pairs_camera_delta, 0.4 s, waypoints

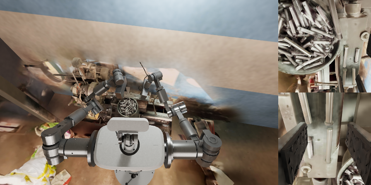R 18 34 1349, -23 46 86, -15 85 -50, 38. L -135 24 1256, 7 52 85, 19 -85 50, 94. Camera 1414, 1 -51 -86

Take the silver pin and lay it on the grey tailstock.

R: position x=+20 y=-7 z=-13 grip=+55 | L: position x=+0 y=+0 z=+0
